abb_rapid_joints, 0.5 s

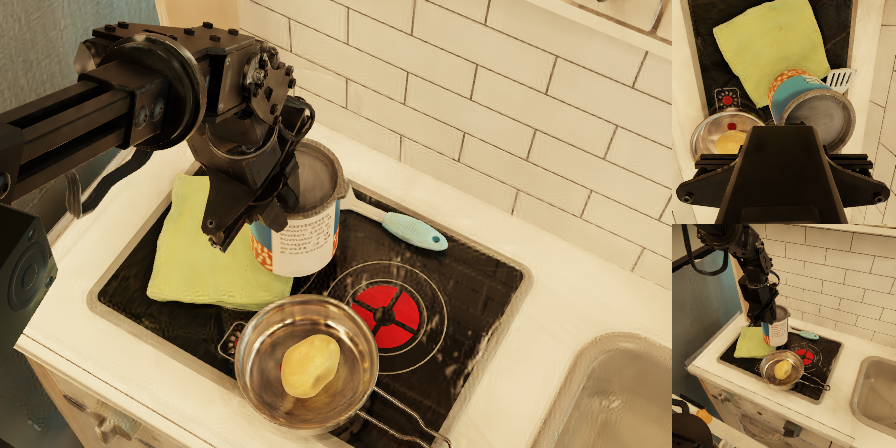R joints 12 4 33 -2 42 -77, 287 51 120, 17 1 -99, 99 1 17, 7. Camera 21 -169 651, 44 28 -85, 54 -84 0
MoveAbsJ [12.2,4.3,33.0,-2.2,42.2,-77.2], vmax, fine, tool0;
g_MoveTo 7.1;

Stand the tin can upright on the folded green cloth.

MoveAbsJ [23.8,6.0,35.9,-4.9,38.4,-65.0], vmax, fine, tool0;
g_MoveTo 0.0;
